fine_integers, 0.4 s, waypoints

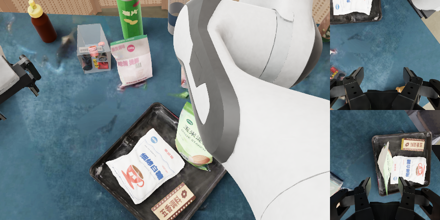R 334 -111 257, -15 14 -98, -71 67 21, 50. L 300 308 282, -1 1 -100, -74 68 1, 70. Camera 41 -11 853, 41 2 -91, 5 -100 0
33358,-11101,25679,12124,-27947,-2928,4986,29955,30760,28206,12640,-28714,-142,7040

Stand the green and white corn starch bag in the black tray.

33462,-10988,25487,12125,-27915,-2994,4972,29960,30771,28195,12634,-28719,-145,7001
